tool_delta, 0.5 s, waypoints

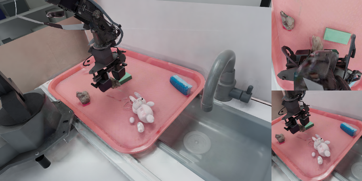R -103 260 366, 0 100 1, 63 -1 77, 23. Camera 316, -10 64 76, 99 16 0

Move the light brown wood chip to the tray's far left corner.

R610590505499500567477
